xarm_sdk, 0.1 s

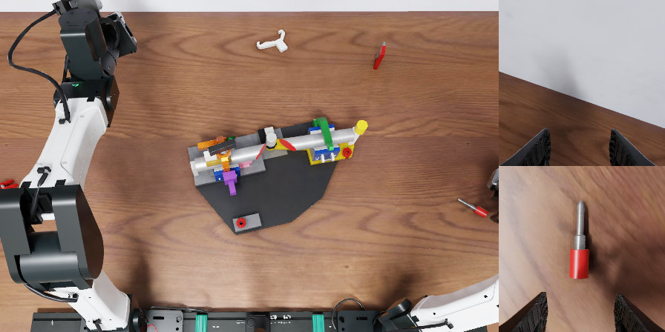R 234 -505 58, 17 24 -96, 81 -58 0, 44. L 570 295 233, 92 9 -39, 20 -94 26, 39. Camera 41 24 908, 32 0 -95, 0 -100 0
right.set_servo_cartesian([233.9, -505.1, 57.6, -179.9, -16.7, 54.3])
right.set_gripper_position(395)
left.set_servo_cartesian([569.8, 294.8, 232.9, 146.4, -62.1, 42.5])
left.set_gripper_position(348)

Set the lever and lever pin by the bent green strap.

right.set_gripper_position(397)
left.set_servo_cartesian([570.5, 297.9, 231.9, 145.4, -60.9, 43.9])
left.set_gripper_position(357)
